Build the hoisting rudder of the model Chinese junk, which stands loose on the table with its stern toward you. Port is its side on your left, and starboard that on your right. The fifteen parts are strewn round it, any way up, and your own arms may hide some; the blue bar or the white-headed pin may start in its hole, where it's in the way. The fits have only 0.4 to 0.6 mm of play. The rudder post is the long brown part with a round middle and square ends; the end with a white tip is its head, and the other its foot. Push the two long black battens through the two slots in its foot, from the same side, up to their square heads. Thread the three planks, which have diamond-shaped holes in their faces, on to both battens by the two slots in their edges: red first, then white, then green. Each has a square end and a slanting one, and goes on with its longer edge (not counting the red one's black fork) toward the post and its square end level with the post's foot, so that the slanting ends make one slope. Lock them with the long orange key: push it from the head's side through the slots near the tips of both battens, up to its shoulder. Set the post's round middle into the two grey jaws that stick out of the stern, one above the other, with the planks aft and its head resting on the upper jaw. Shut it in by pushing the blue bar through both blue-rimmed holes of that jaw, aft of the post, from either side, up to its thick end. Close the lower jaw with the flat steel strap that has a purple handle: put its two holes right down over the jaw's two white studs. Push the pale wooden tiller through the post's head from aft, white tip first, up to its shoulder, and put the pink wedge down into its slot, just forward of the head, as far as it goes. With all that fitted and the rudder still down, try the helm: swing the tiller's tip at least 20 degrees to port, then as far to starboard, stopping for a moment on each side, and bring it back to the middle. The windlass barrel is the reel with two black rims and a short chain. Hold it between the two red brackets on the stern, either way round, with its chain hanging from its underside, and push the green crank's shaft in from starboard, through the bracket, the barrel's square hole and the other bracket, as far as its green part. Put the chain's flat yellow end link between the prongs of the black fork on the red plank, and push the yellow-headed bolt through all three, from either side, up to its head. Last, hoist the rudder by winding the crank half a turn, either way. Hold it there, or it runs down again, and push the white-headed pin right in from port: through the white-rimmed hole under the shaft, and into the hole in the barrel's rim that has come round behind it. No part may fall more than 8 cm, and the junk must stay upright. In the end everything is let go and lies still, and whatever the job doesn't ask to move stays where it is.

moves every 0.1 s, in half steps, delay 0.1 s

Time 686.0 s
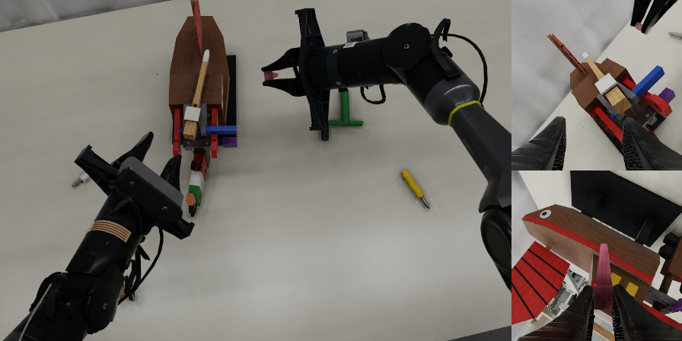C570 R496679348421558521504538408013 L467670318528535589570556456040

R399408442436522556490
R412418446439518550490
R424426450443514547490
R443448458455508536490
R458470466464504528490
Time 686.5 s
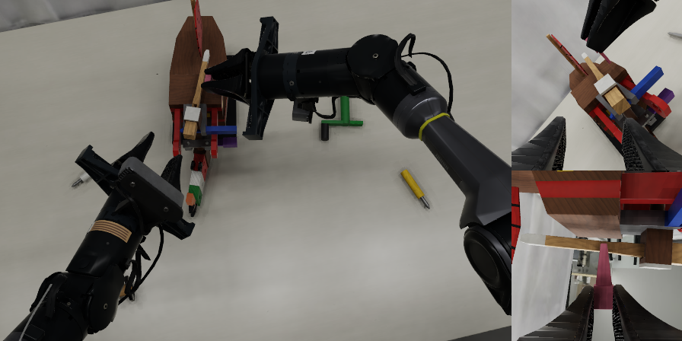C570 R480668340409539515485503401013 L467670318528535589570556456040

R479484475478500517490
R490494483487498508490
R498498488493498505490
R500500488496498503490
R500500488
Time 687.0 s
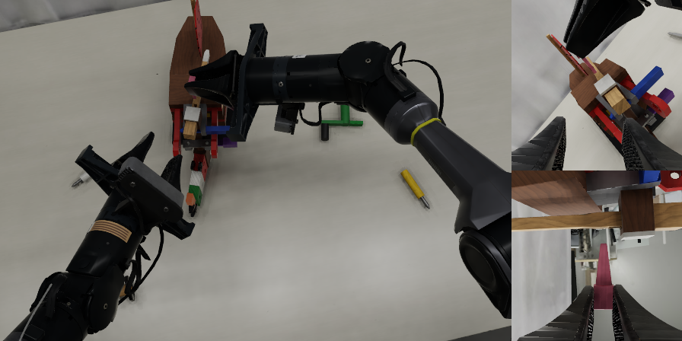C570 R477667338407534514483494402013 L467670318528535589570556456040

R499498490
R499494490
R499494492
R499496496
R500494498
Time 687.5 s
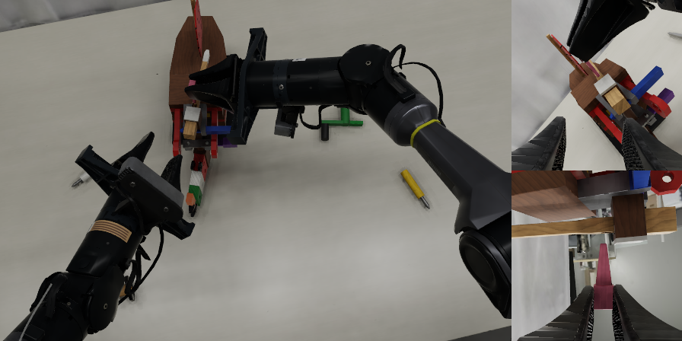C570 R477667337407534513484492402013 L467670318528535589570556456040

R500494498
R500496498
hold
hold
hold
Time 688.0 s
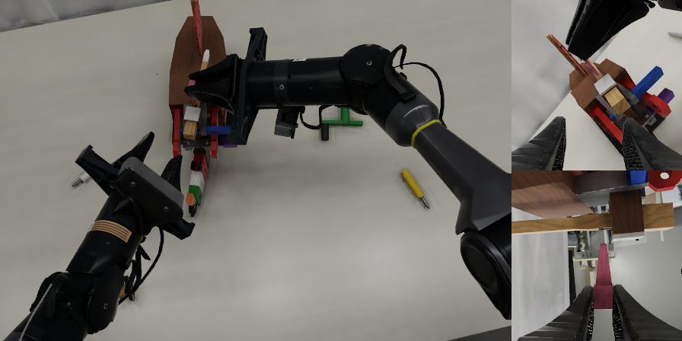C570 R477667337407534513484492402013 L467670318528535589570556456040

R500506500
R500512500
R500516500498498500490
R500512500
R500510500
R500512502
